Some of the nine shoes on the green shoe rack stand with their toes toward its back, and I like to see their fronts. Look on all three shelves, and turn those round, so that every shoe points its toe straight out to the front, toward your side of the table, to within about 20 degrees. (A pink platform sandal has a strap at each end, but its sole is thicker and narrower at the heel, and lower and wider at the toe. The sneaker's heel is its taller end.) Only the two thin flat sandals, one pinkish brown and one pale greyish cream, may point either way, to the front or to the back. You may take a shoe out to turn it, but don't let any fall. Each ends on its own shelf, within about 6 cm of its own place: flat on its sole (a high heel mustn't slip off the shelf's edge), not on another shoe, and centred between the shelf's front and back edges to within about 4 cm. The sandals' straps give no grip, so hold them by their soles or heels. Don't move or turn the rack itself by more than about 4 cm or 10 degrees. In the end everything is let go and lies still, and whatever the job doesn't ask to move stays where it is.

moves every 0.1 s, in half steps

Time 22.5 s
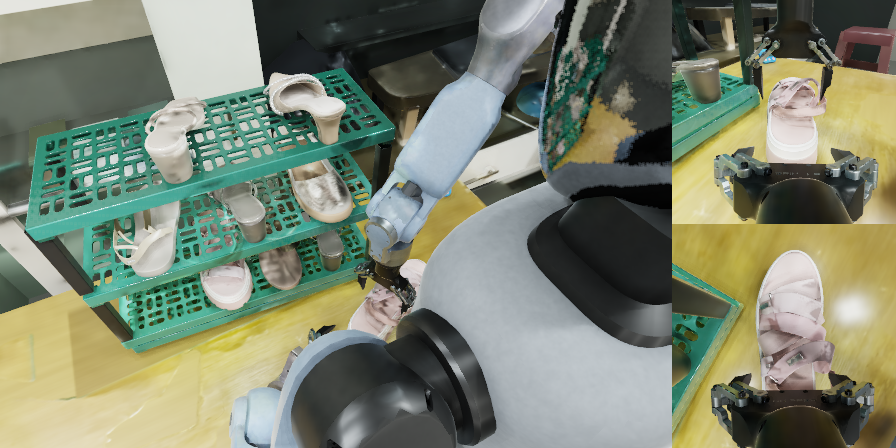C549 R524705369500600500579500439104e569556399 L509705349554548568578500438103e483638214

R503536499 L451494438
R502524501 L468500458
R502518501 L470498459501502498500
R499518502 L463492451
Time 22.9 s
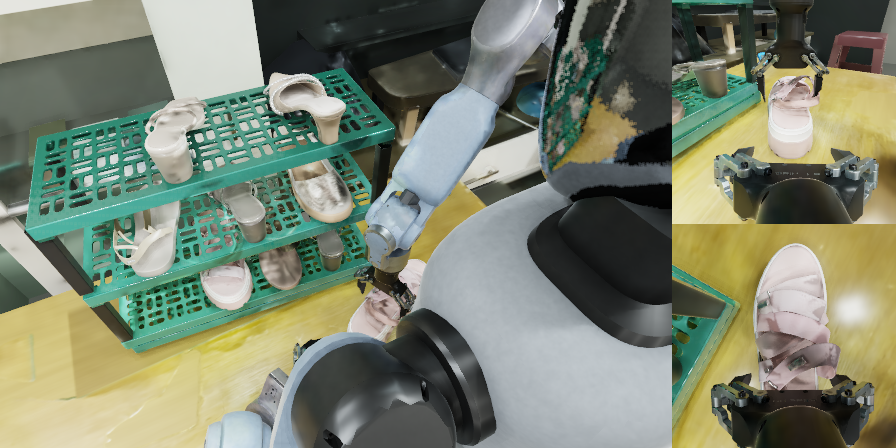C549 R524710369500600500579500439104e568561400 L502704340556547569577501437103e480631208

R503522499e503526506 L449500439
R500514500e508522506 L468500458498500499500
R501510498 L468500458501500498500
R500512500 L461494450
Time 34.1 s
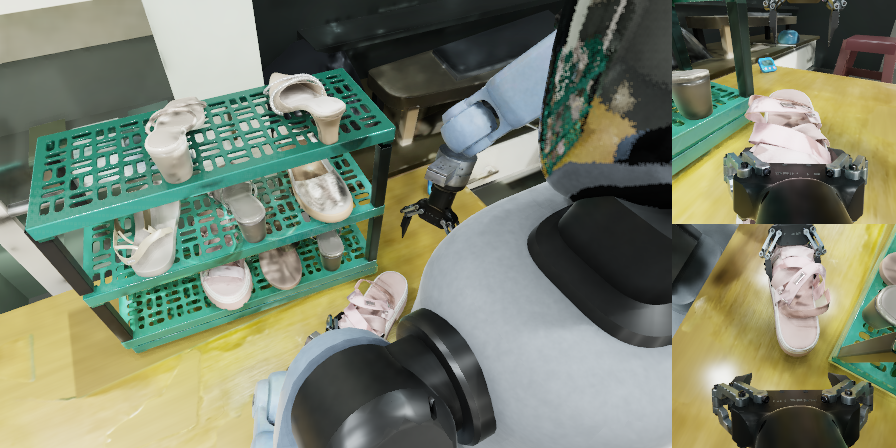C549 R547683389483596478422501563103e617541396 L517705360554545571580500440089e487645220

L451492474500488500490
L443490472500484500490
L433492464499482502490
L452494475499488502490
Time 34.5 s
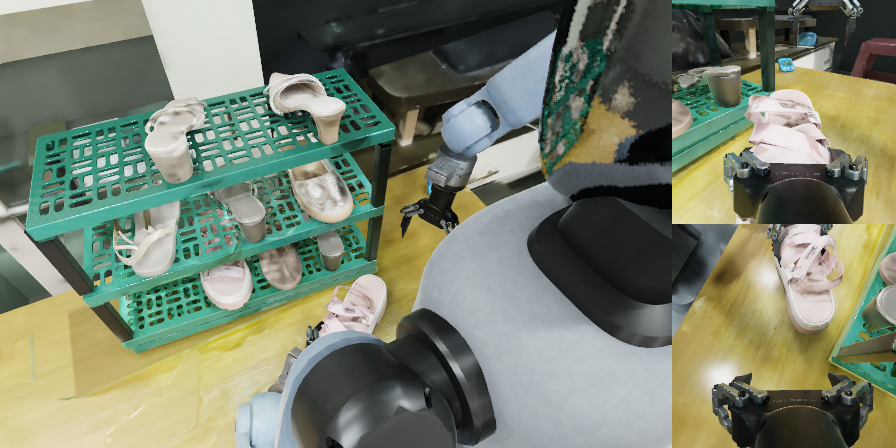C549 R547683389483596478422501563103e617541396 L506703354546545576585500448089e489639213

L452494475499488502490
L443490472500484500490
L430490465499480502490
L452494475499488502490
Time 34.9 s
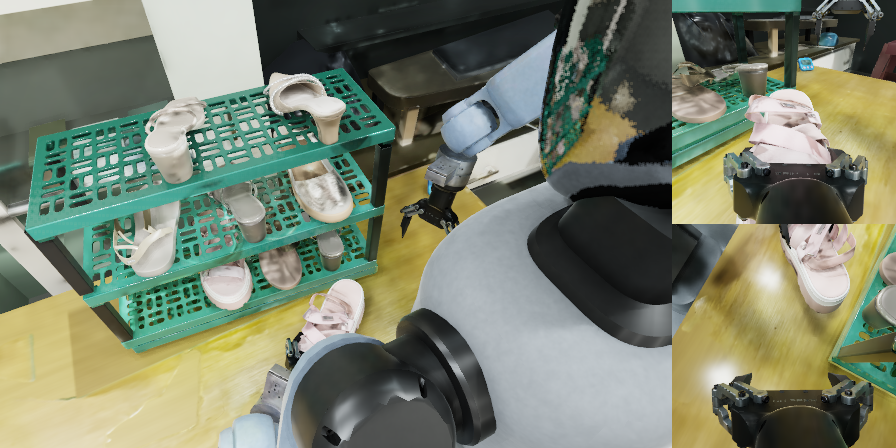C549 R547683389483596478422501563103e617541396 L495701349538545581591500458089e491633207

L454492476499488502490
L444488470500484500490
L433488464499482502490
L454492476499488502490
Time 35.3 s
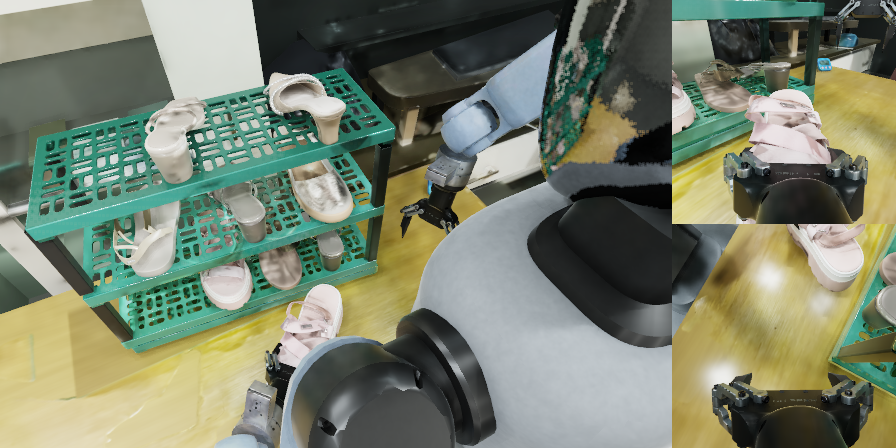C549 R547683389483596478422501563103e617541396 L484699343529545584594501467089e494628203

L453490477499486502490
L443486472500484500490
L433486464499482502490
L452492475499488502490e522488489
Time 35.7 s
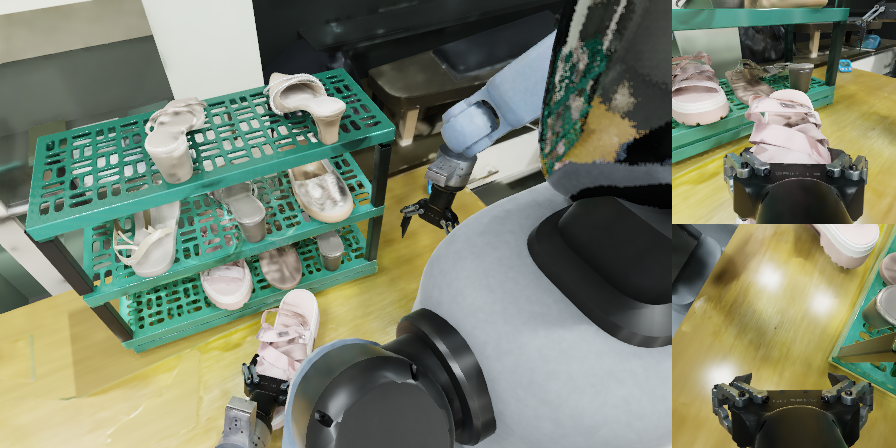C549 R547683389483596478422501563103e617541396 L473696338520546587597501477089e497624200

L453492477499486502490
L442486473499484502490
L431486468499482502490
L450490478499486502490
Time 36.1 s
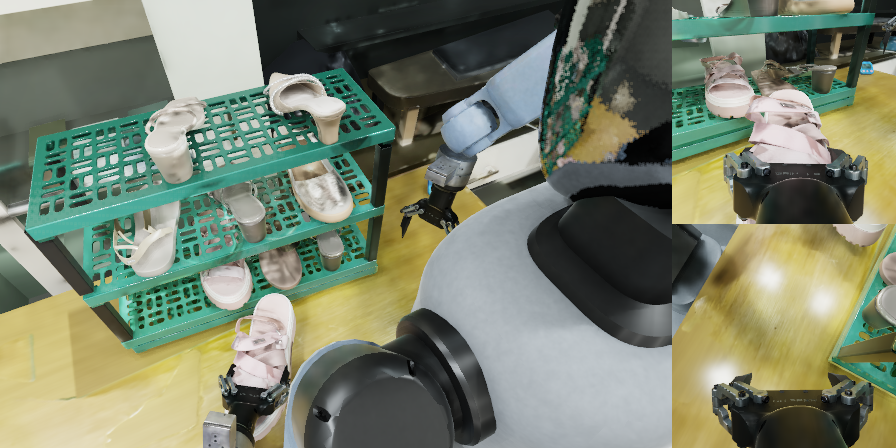C549 R547683389483596478422501563103e617541396 L463694333511546588599502487089e501622198

L450492480499486502490
L439488479499484502490
L425486476498480504490
L449492482499486502490
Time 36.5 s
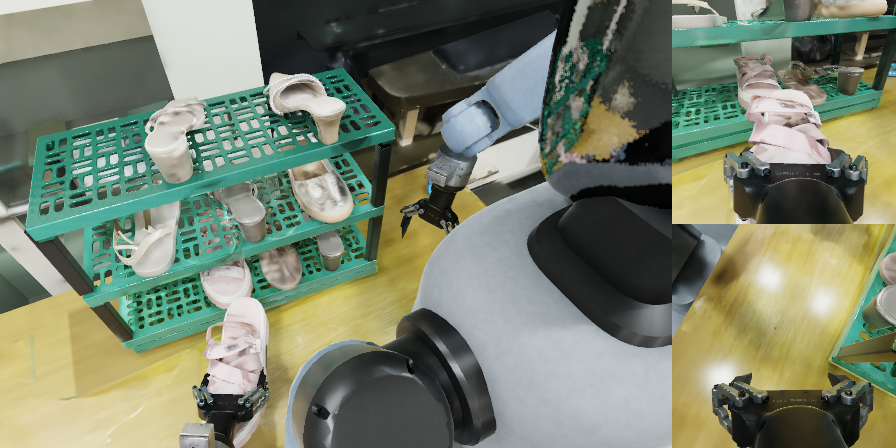C549 R547683389483596478422501563103e617541396 L451691329500546589600503498089e503621197

L447492492499488502490
L435492499499484502490
L419488502501480503490
L446492503502486501490
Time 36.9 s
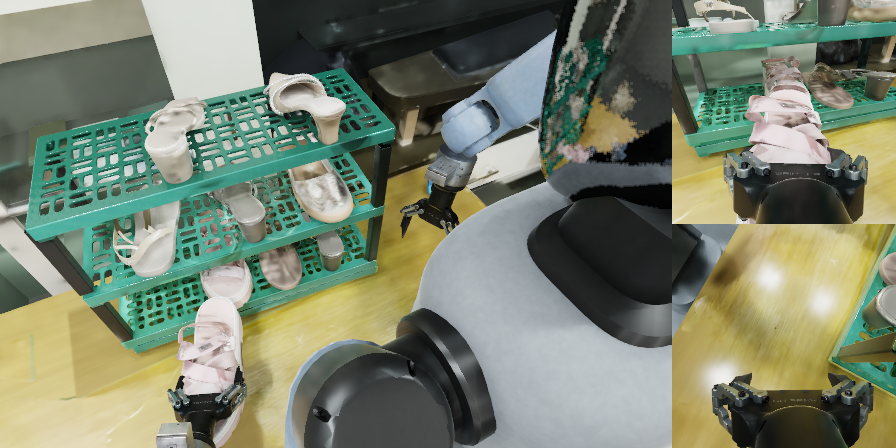C549 R547683389483596478422501563103e617541396 L440689329491546588600503509089e502623199

L449496516500488500490
L441498530500488500490
L430492542501486503490
L453496529501490503490
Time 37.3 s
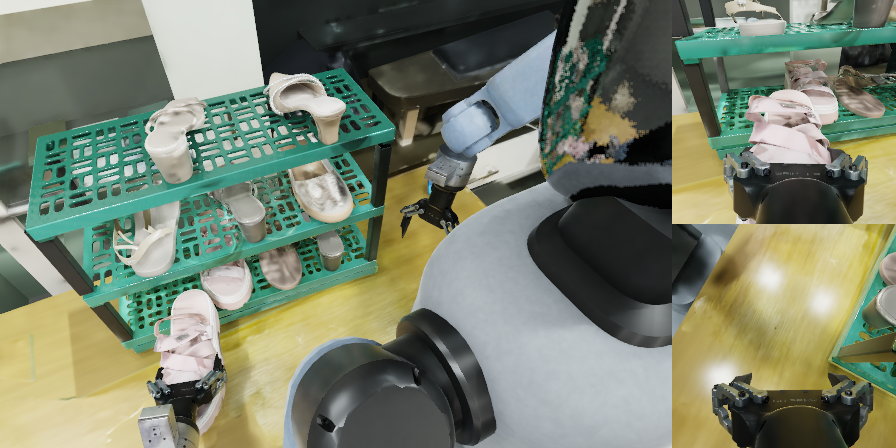C549 R547683389483596478422501563103e617541396 L428688334483546587598504518089e499630203

L464498538502494501490
L459504548501492498490
L449496561503490499490
L465496545502494501490
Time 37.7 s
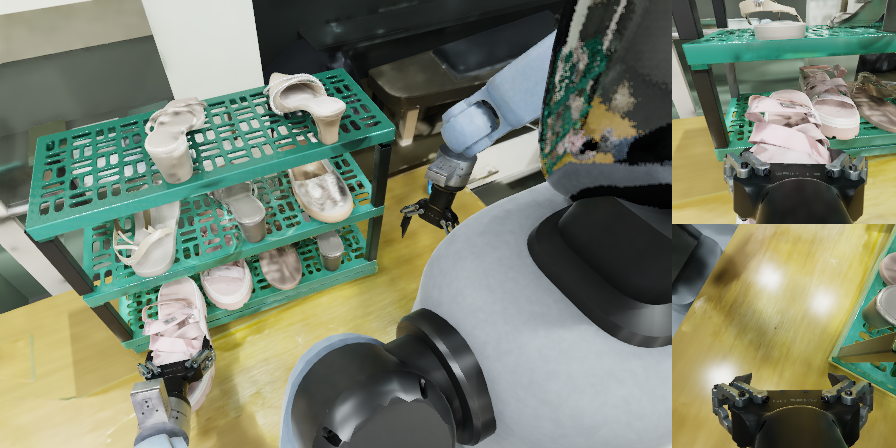C549 R547683389483596478422501563103e617541396 L421688343478545587597503523089e494637210

L468498547502496501490
L464502555500494500490
L460498567500494500490
L472498548e481534544
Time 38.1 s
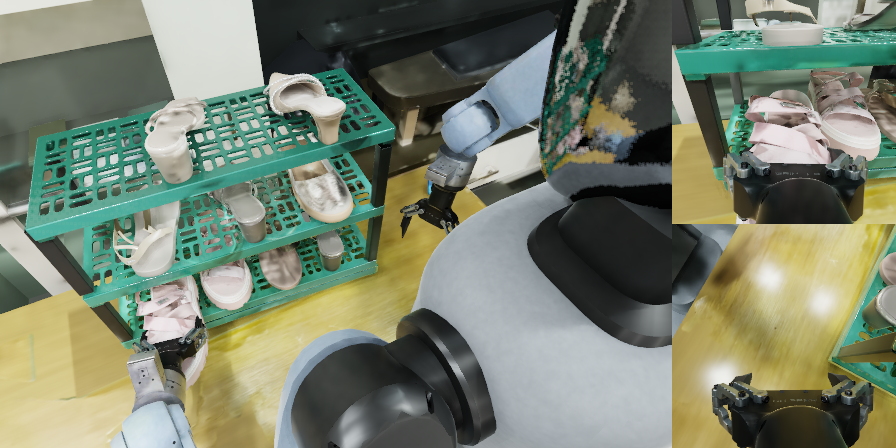C549 R547683389483596478422501563103e617541396 L415688354475545586596502527089e488643218

L470498548500496500490e483532545
L467502557501492498490
L463496569502492501490
L474498549
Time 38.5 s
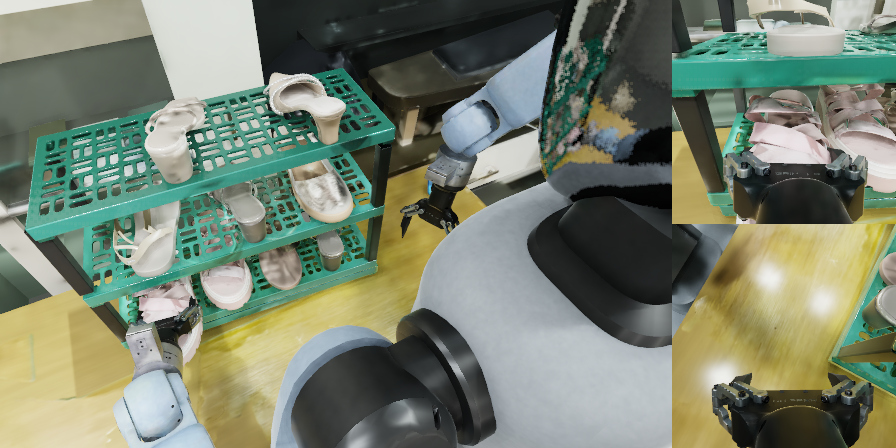C549 R547683389483596478422501563103e617541396 L409688365472545585595501531089e484650228

L474500549500496500490
L467502557498496499490
L466496568501496498490
L472496548
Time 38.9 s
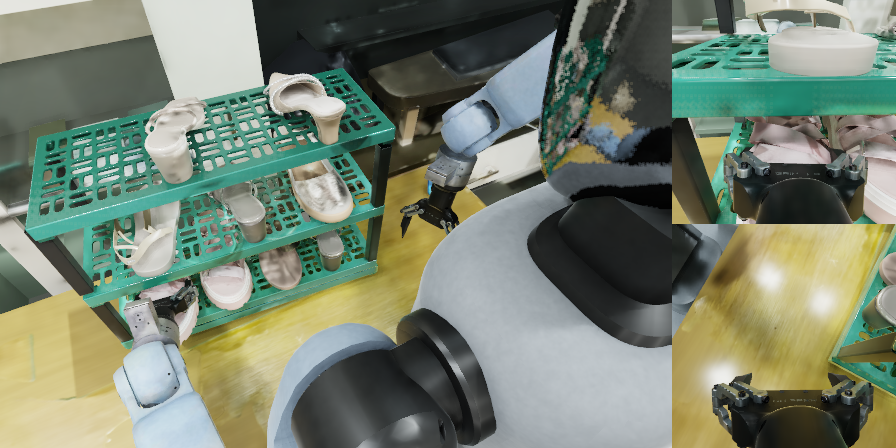C549 R547683389483596478422501563103e617541396 L404688376471545584594500533089e479654238

L477502540500496500490
L478506538
L479504539500496500490e472502531
L481502531e473500524
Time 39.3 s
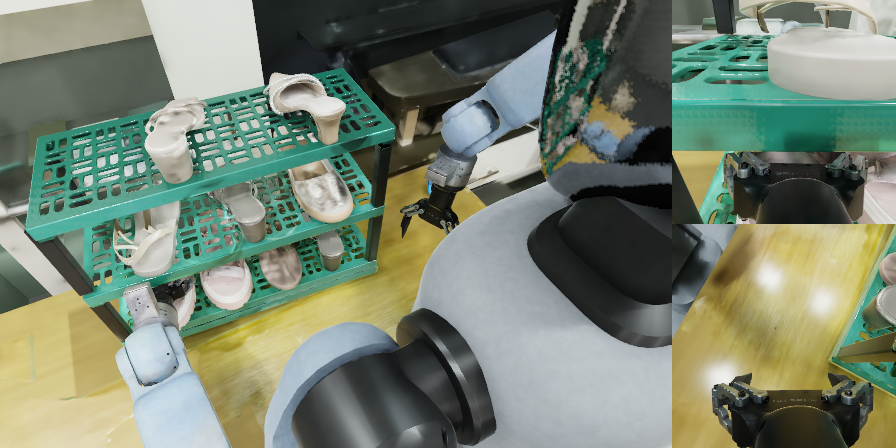C549 R547683389483596478422501563103e617541396 L401689382469545584594499535089e475655244

L488502518
L491508509
L492514502
L495516502
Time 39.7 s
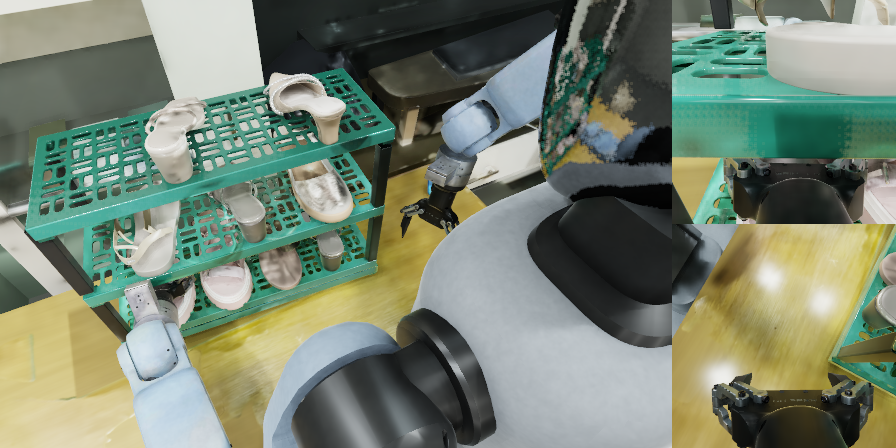C549 R547683389483596478422501563103e617541396 L400691384469545584594499535089e474655246

L496512503
L496510503
L496510503e488494498
L496510503e488494498
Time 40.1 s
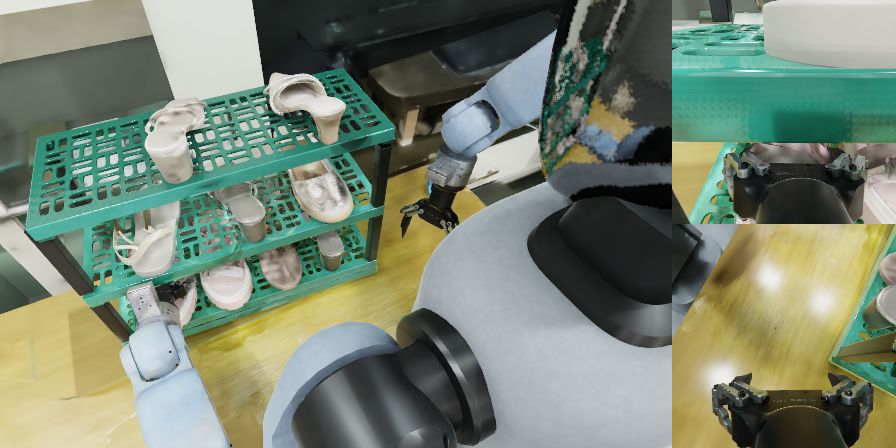C549 R547683389483596478422501563103e617541396 L400693385469545584593499536089e473655246

L496508500
L494506499497498501515
L494502499497498501515
L496502498500500500513
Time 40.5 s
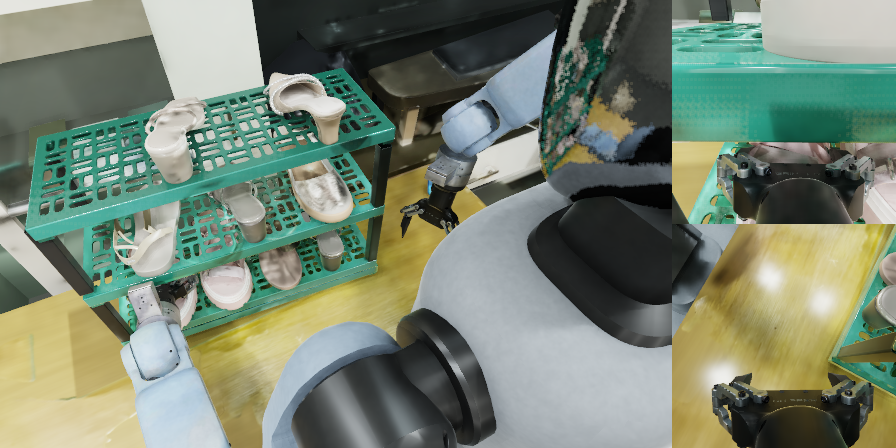C549 R547683389483596478422501563103e617541396 L399693385468545583593500536099e472655246

L496504498
L496508495
L497506496
hold
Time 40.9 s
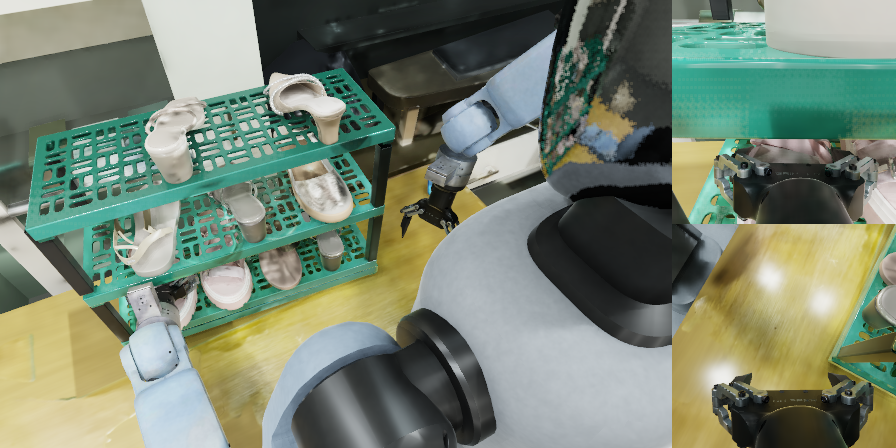C549 R547683389483596478422501563103e617541396 L399694385469545584593499536103e473655245

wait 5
L506482485
L512466470
L540448458504504502500
L566442449508510502500
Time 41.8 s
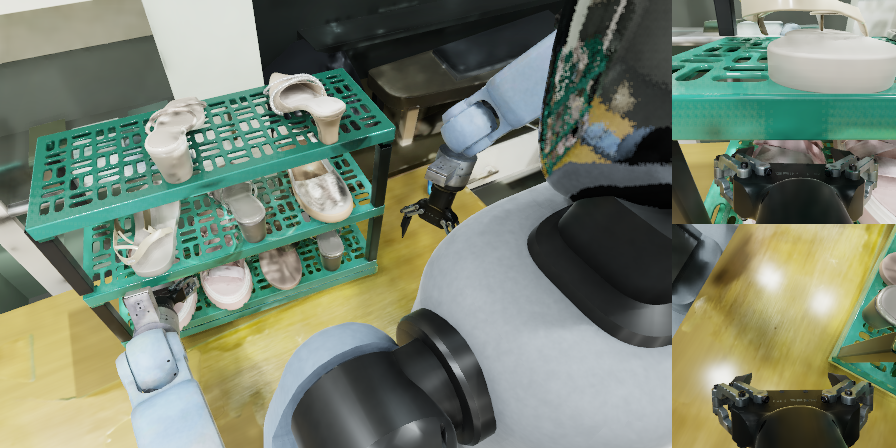C549 R547683389483596478422501563103e617541396 L404687379470544585594499534103e475653238

L572452454511512501500
L562460460509510500500
L561464467510510498500
L541476479507508499500
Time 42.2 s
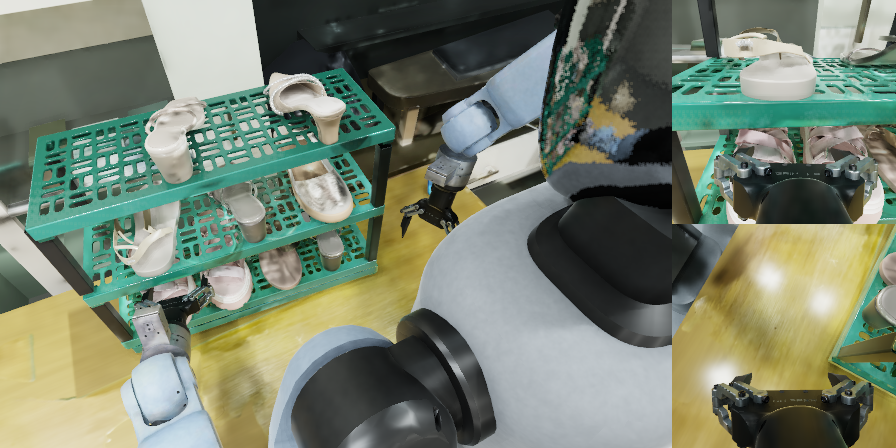C549 R547683389483596478422501563103e617541396 L416679371476538589596498526103e482648226

L541478479504506500500e514480465
L552466475507508499500
L559462470509510500500
L538476480506506501500
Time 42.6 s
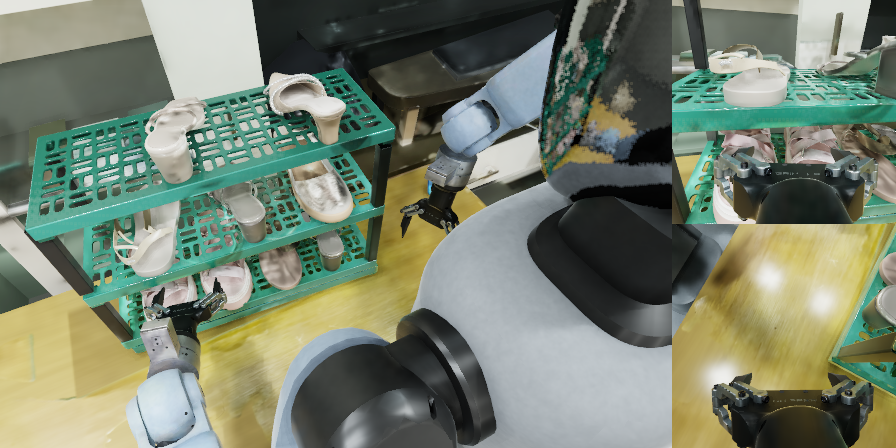C549 R547683389483596478422501563103e617541396 L425673366481534592598497521103e486643218

L553466474507508499500
L577446466512512499500
L589432468512516502483
L589426477514518503483
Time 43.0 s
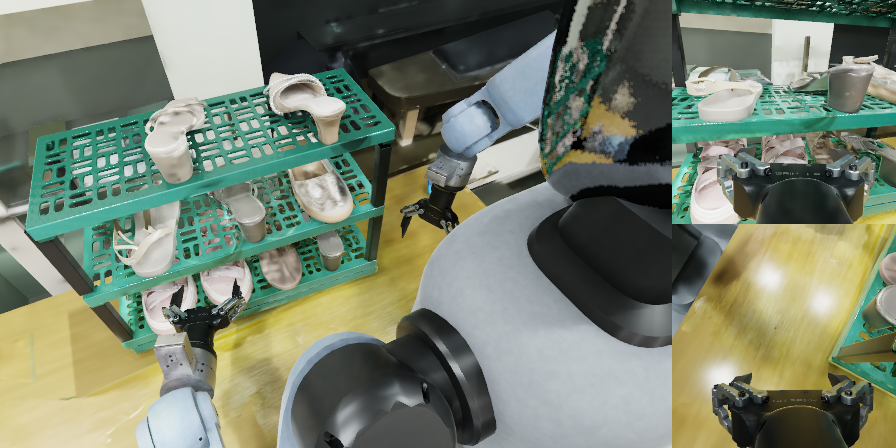C549 R547683389483596478422501563103e617541396 L439662361490526596599497511094e492637210

L585416489516518504487
L582414494516518504500
L580412499516518504500
L577416500516516504500
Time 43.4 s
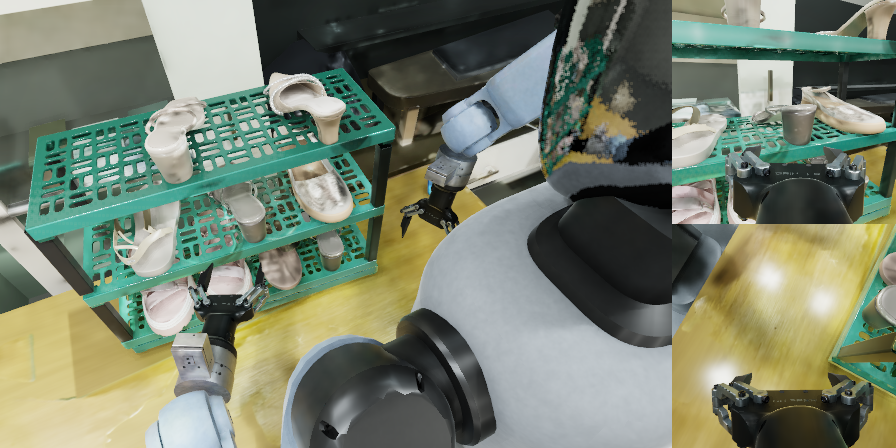C549 R547683389483596478422501563103e617541396 L456646360502515599600500498086e496632205

L545448501511510501500e516496495
L516482500
hold
hold
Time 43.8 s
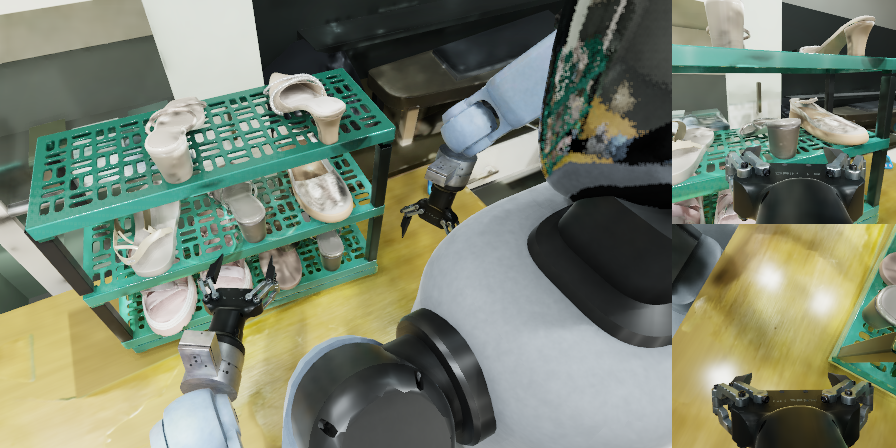C549 R547683389483596478422501563103e617541396 L460641360505512599600500495086e498632205

hold
L493504530498486499500
L487510559496474498500
L503498549502484496500
L505496550501484498500
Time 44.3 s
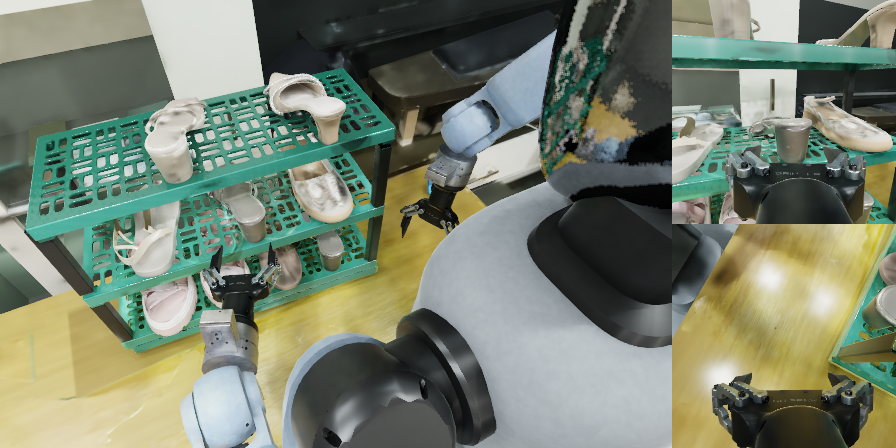C549 R547683389483596478422501563103e617541396 L458643367494514599600499507086e500638210

L491508563496472498500
L500496572497470496500
L502494569497470496500e500558577
L506488544501484498500e477528540
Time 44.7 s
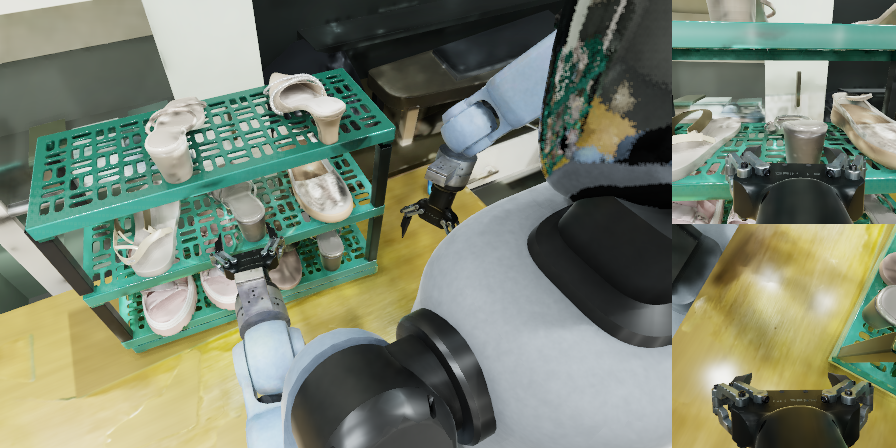C549 R547683389483596478422501563103e617541396 L454645380470519594595499530086e503650225

L509490539500488500500
L492498536496478500500
L502492535499484497500e486528552
L501490528500488500500e465518536
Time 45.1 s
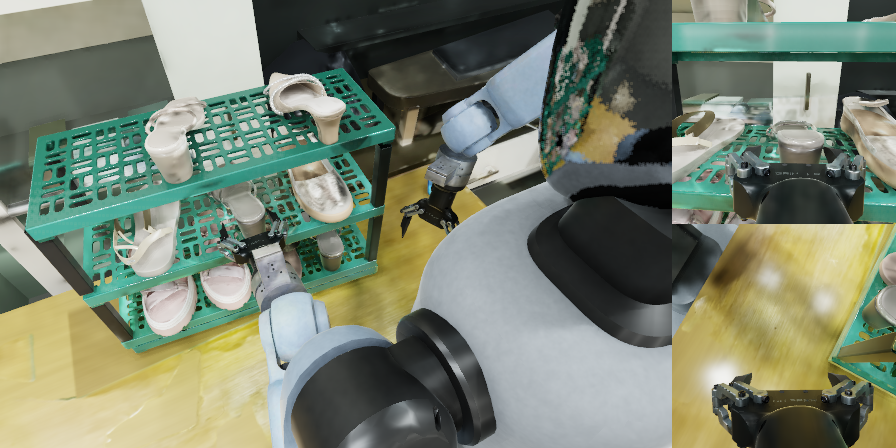C549 R547683389483596478422501563103e617541396 L453644386459520589591500542086e501656234

L497496523497488501500
L502496517498494499460
L503496506500498500460e489504508
L500498500500498500460e487498500
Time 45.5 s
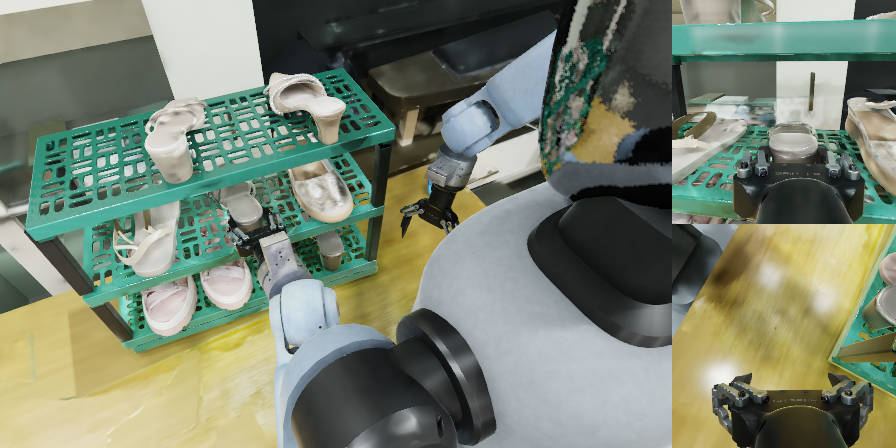C549 R547683389483596478422501563103e617541396 L453644388455521587589500546057e499658238

L500500500500500500460
L500500500500500500460
L500500500500500500460
hold
L500480500
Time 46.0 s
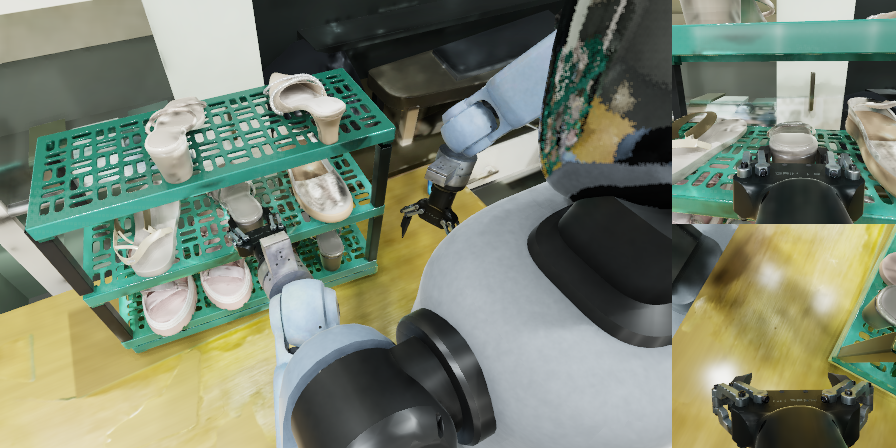C549 R547683389483596478422501563103e617541396 L453644388455522587589500546057e498658239

L500460500
L500462500e472502510
L499474502e474498502
L501490503
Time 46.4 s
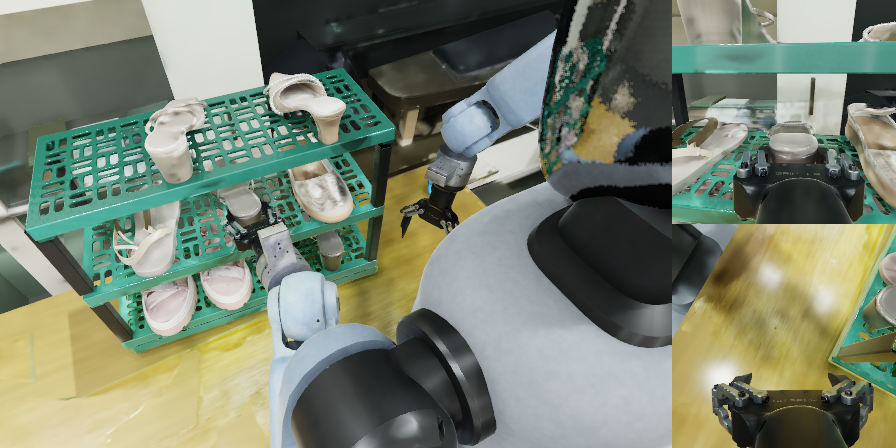C549 R547683389483596478422501563103e617541396 L453640388455522586589500546057e495658240

L502492501
L500494500
L500494500
L500494500
L500496500
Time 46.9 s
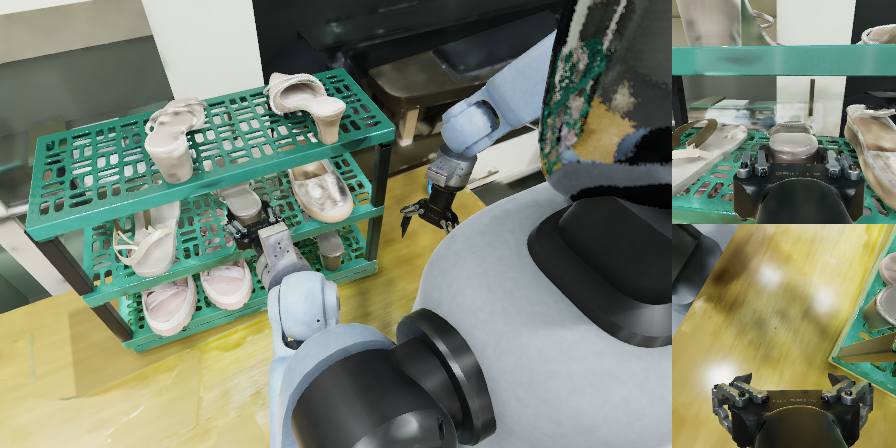C549 R547683389483596478422501563103e617541396 L453639388455522587589500546057e494658240

hold
hold
hold
R500500500502486505489 L502496471507514499490
R500500500505470507489 L504494441513526498490
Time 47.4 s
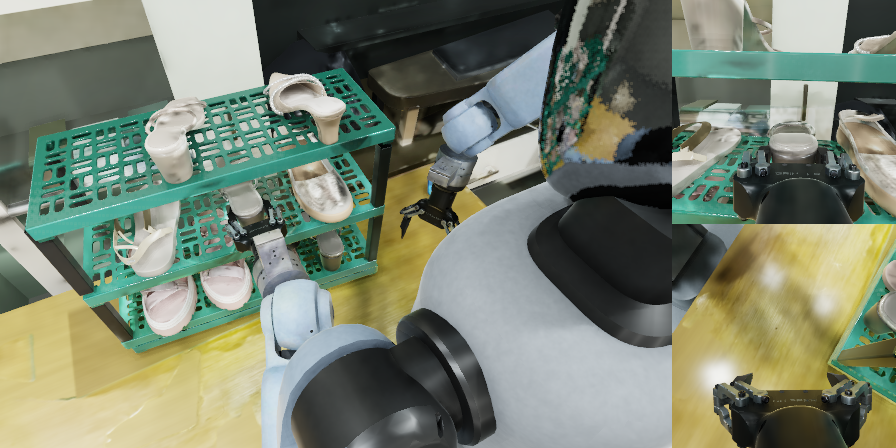C549 R547683389483596478420499559101e617541396 L455638388460519590591497541057e493656236

R502500501504480505492 L492506446504514502490
R497500501507460508500 L499512447502514501490
R500500500512432516500 L512506439508524498490e481412399
R500500500512434516500e502502501 L504514429504520500490
